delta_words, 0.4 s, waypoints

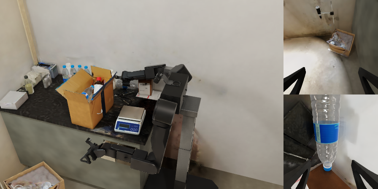R -119 1192 1949, 12 74 66, 18 -67 72, 74. L -370 1277 1159, -84 52 16, 28 16 95, 99. Base. Camera 1301, 0 56 83, 100 0 0

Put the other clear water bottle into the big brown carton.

R left 1 down 9 near 4 tipright 1 open 2 L right 0
